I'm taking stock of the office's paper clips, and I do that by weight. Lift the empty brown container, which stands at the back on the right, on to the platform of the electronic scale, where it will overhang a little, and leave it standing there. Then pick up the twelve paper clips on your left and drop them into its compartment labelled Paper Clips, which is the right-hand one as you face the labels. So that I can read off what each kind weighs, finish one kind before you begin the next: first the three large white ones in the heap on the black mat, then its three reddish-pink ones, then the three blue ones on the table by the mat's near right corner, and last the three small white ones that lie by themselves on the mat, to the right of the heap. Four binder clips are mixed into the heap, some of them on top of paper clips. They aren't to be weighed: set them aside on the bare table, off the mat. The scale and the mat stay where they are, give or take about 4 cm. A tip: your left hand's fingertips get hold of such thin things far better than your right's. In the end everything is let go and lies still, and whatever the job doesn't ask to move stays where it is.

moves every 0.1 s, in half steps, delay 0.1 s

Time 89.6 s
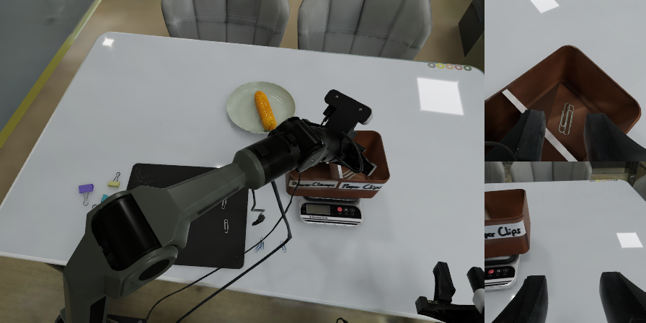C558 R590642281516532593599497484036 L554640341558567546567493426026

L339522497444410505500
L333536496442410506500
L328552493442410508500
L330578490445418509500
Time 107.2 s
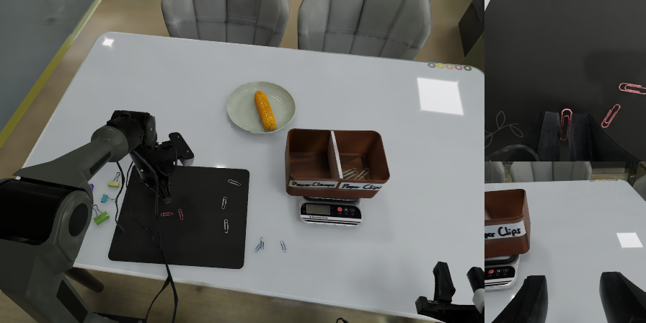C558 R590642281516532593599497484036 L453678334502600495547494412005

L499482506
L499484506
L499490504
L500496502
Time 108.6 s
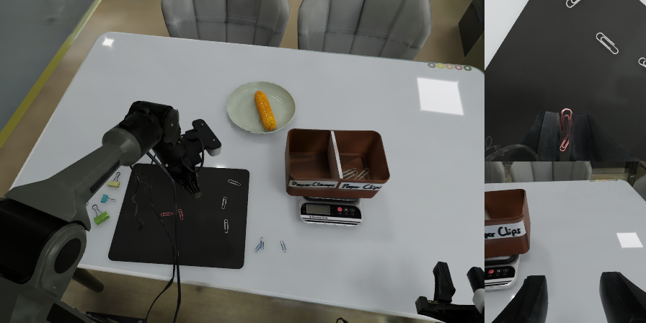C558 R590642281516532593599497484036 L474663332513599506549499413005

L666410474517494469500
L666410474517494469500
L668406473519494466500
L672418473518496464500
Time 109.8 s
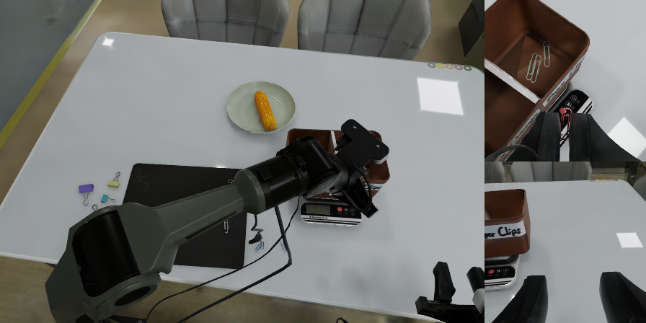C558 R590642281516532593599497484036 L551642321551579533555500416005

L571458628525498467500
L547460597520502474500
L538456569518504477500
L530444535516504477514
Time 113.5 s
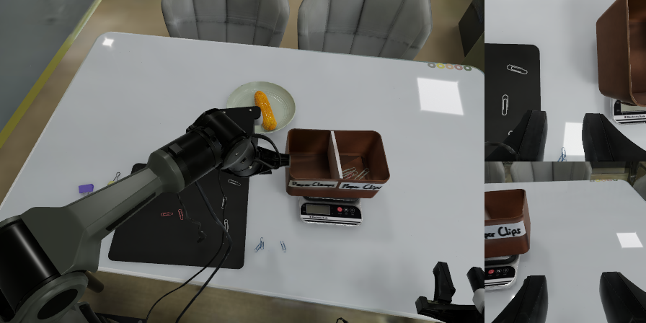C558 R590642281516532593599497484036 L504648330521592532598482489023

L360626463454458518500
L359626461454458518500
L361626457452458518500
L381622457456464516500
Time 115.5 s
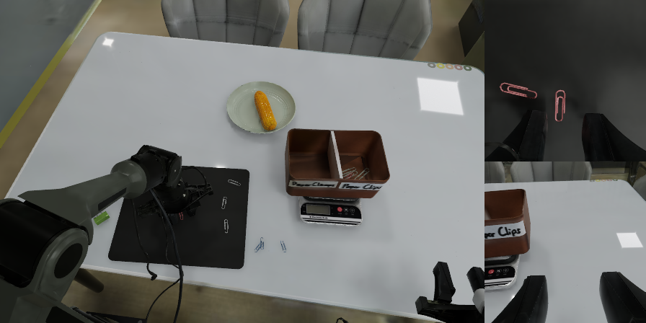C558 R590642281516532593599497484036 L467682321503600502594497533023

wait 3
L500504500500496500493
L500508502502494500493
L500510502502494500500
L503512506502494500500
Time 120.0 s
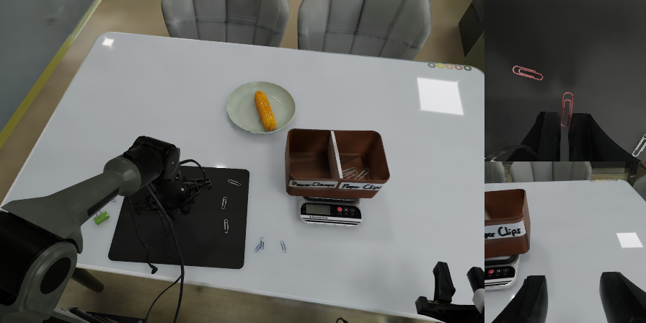C558 R590642281516532593599497484036 L468675320503600502594497533005

L642432502533546488507
L660420501538550487500
L665416502540552485500
L666412500542552485500
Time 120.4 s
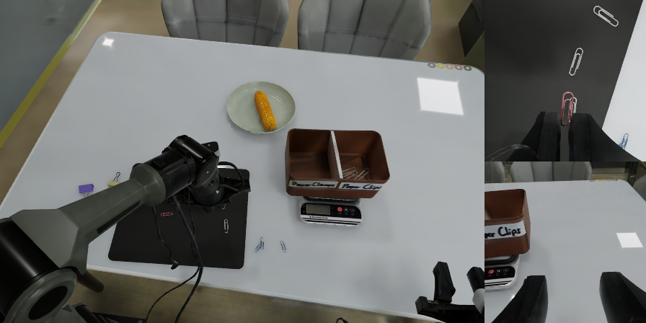C558 R590642281516532593599497484036 L490664320510598516599489508005

L669410502542554485500
L669412502544554484500
L670410499544554482500
L672408499546558482500
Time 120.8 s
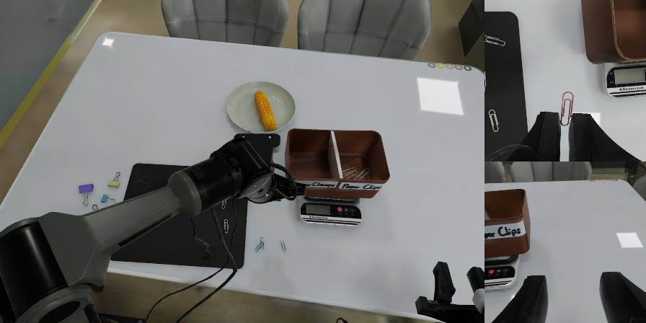C558 R590642281516532593599497484036 L516651320523592531596484477005

L676404498549562479500
L683414501555568478500
L689424504561574475500
L659434554560568473500
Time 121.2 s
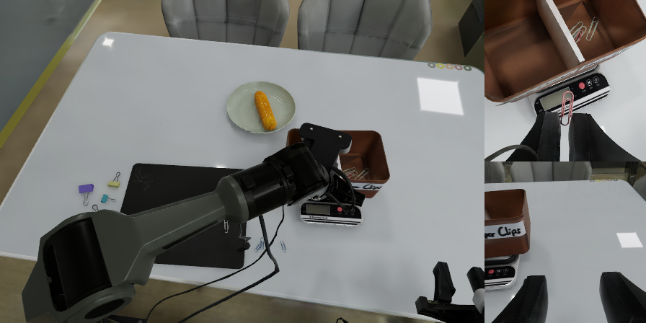C558 R590642281516532593599497484036 L542642319539583539582487444005

L629436602558562474500
L587446627546544474500
L557450630536528476500
L538450595526514475500
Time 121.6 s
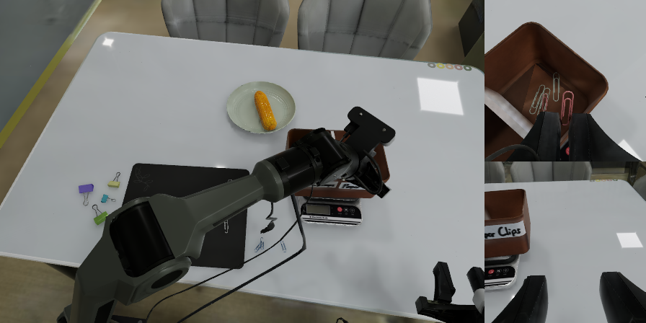C558 R590642281516532593599497484036 L560644334555574539560498420005

L533446565520508476500
L528432536518504475514
L527422516518504475511
L524418508516502475506
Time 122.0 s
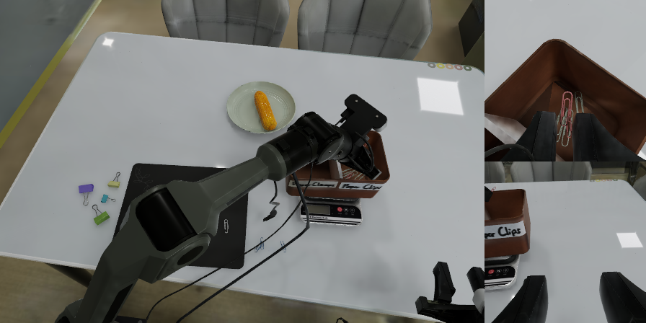C558 R590642281516532593599497484036 L561649344556573539557500418013

L524416508516502475500
L523414506516502475500
L523416506516502475500
L506426497515502479530
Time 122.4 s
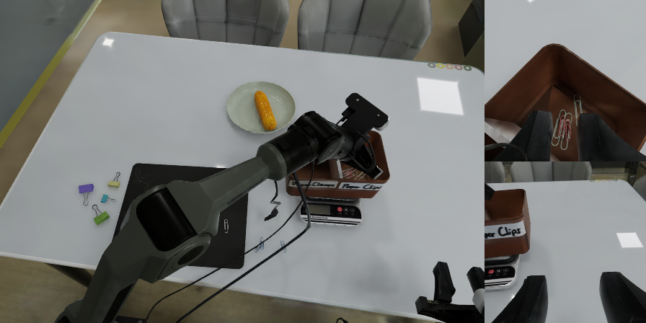C558 R590642281516532593599497484036 L562647344558571539556500417016

L490438488513502482530
L488462488508500488517
L495482495505500493500
L502492500
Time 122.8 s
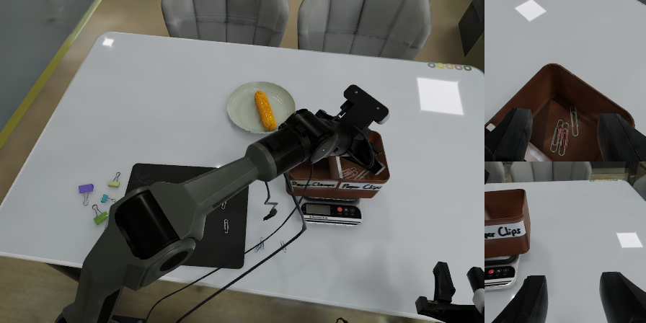C558 R590642281516532593599497484036 L561639343563565542556500417045

L502494502
L502492502
L505490503503500495500
L505490503
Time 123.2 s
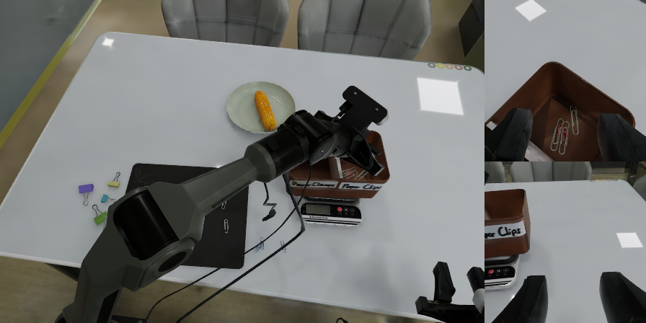C558 R590642281516532593599497484036 L561640342563565542556500417045

L502494502
L502496500
L500496500
hold
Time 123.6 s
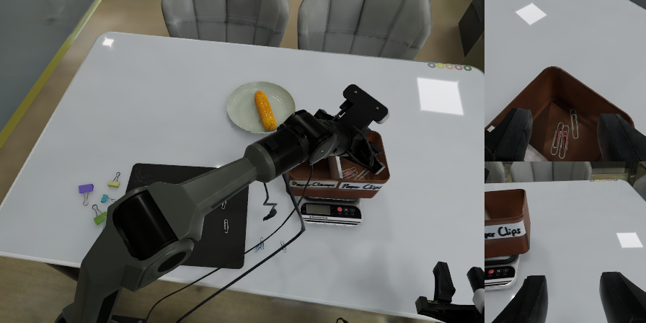C558 R590642281516532593599497484036 L561639343564564543556500417045

hold
hold
hold
L469504495497504509477
L439508488493510517477
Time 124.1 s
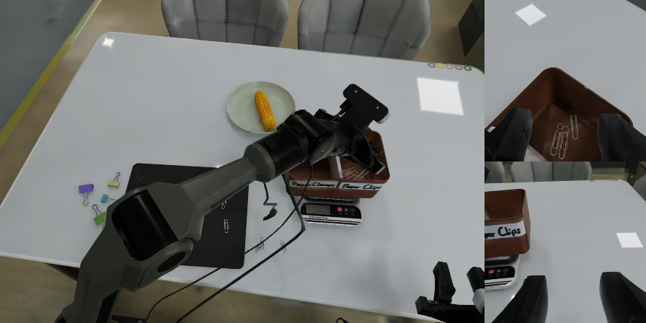C558 R590642281516532593599497484036 L561638342564564543555500417040

L389512480487516533488
L354516476483520543500
L333524470480524550500
L328530466477526553500
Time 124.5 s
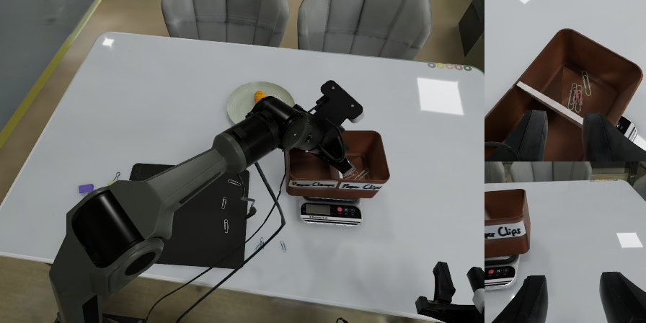C558 R590642281516532593599497484036 L543637340557575534548504412023

L331550462474526551500
L333568460474524549500
L341592458473520545500
L347608457475518541500
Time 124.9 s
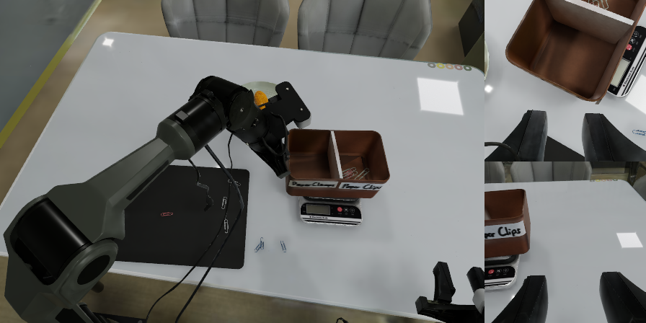C558 R590642281516532593599497484036 L519638337543587524536508407023

L351618456474518539500
L351620456472518539500
L351620458472518539500
L349618459474516539500
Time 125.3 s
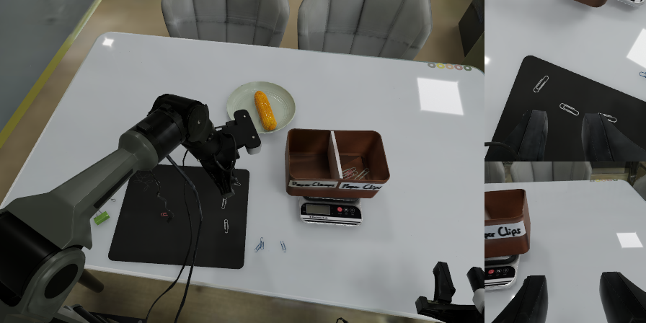C558 R590642281516532593599497484036 L494651331528595514526507404023

L349620457474516537500
L346620455472516537500
L369616455471514533500
L387614454471512529500
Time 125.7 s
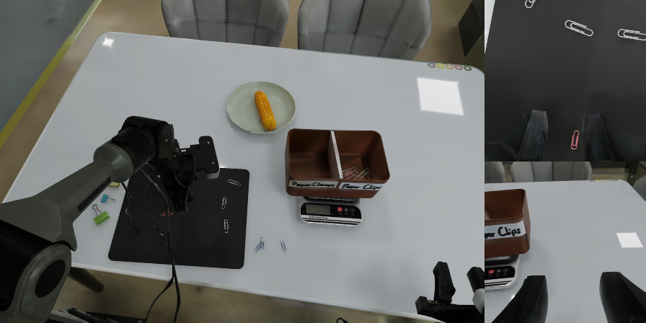C558 R590642281516532593599497484036 L468667328511599508516506402023

L428600458473508521500
L454592459472504515500
L475568462473502511500
L481552461473500511500
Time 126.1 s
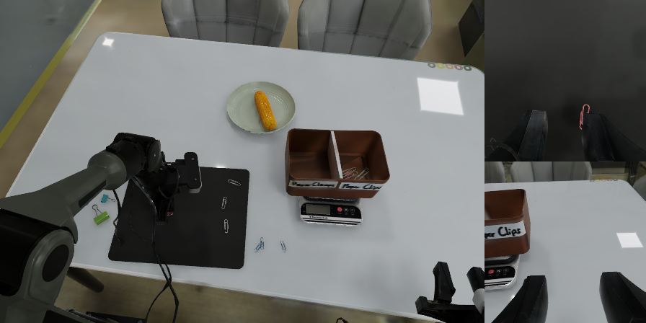C558 R590642281516532593599497484036 L459677327505600507512507401023

L481542459473500509500
L482540456473500509500
L482540456473500509500
L482540456471500509500
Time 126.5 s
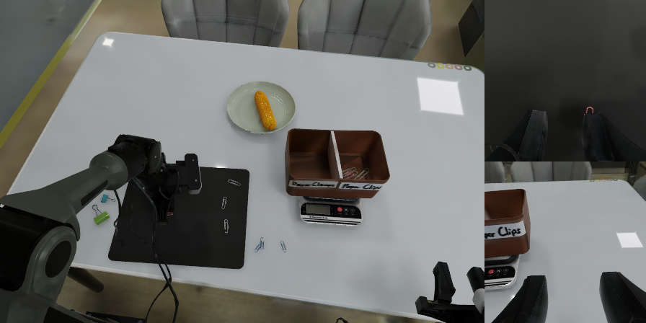C558 R590642281516532593599497484036 L458679328504600507511507401023

L485532460475500508500
L489518469483500505500
L492508479489500504500
L496502489494498503500
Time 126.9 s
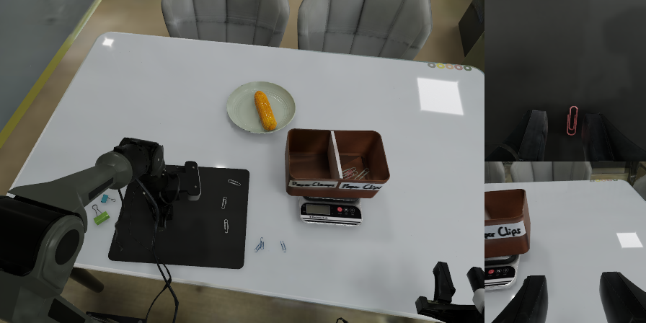C558 R590642281516532593599497484036 L457682324501600499511499401023

L497502492
L500500498
hold
hold
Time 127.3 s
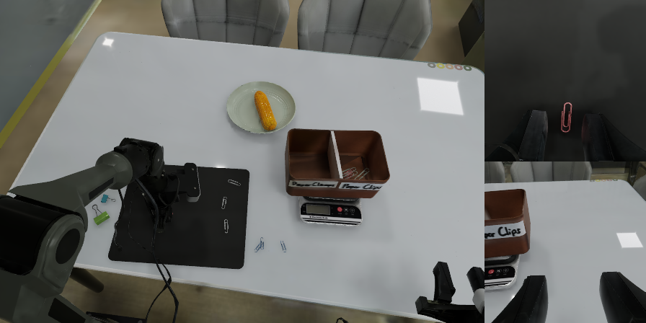C558 R590642281516532593599497484036 L456683323500600497511497401023

hold
L502504502502498498493
L503508506504498497493
L503512506
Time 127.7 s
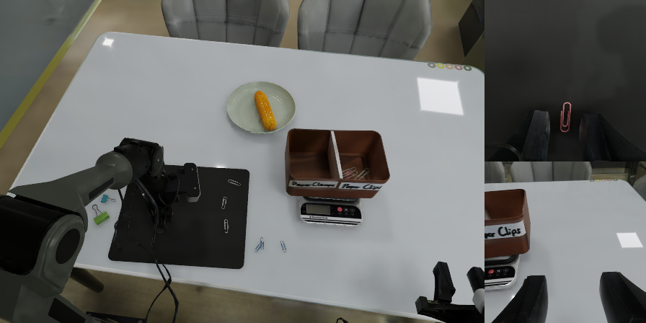C558 R590642281516532593599497484036 L456683323500600497512497401018

L503514508
L506514509
L505514507
L505514507
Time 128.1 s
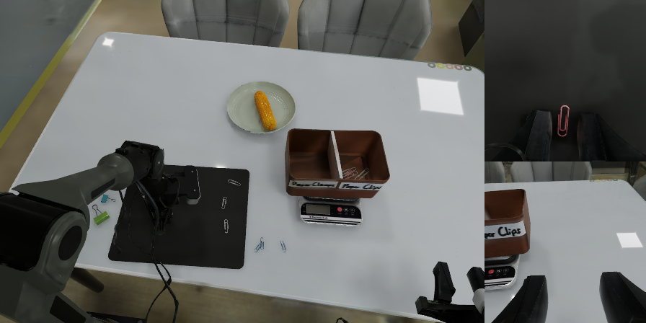C558 R590642281516532593599497484036 L456685322500600496512496401017

L505516507
L505516507
L500500500500500500500
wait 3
L502504502
L502506502
L500504502502500500489
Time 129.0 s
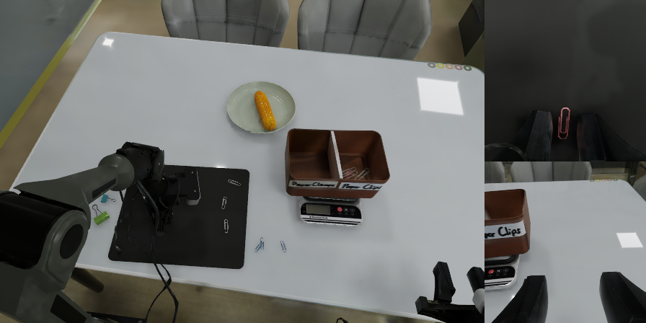C558 R590642281516532593599497484036 L456685322500600496512496401016

L501504504502500500489
L500504500
L500504500
L500504500
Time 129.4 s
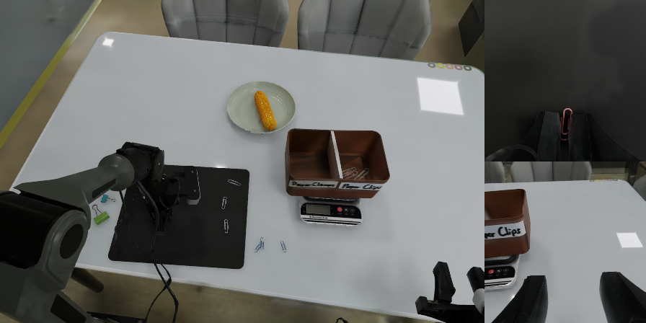C558 R590642281516532593599497484036 L456685323500600497512497401005

L500504500
L500496500500500500507
L500488500
L500470498
L500454500
L500440502
L501434508
L501452508
